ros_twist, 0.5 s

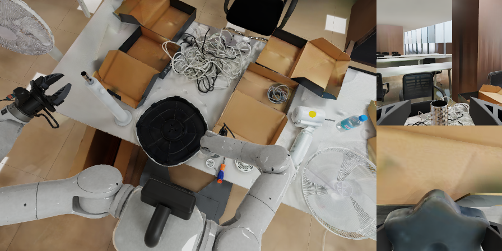R 405 -137 35, 35 -33 -88, -15 -94 30, 64. L 280 521 505, 89 -46 7, -46 -89 0, 59. Camera 100 -35 1120, 29 12 -95, 37 -93 0

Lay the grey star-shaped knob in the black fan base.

right_twist: {linear: {x: -0.017, y: 0.021, z: 0.111}, angular: {x: 0.00, y: 0.00, z: 0.00}}
right_gripper: {position: 0.023}
left_twist: {linear: {x: 0.000, y: 0.000, z: 0.000}, angular: {x: 0.00, y: 0.00, z: 0.00}}
left_gripper: {position: 0.060}
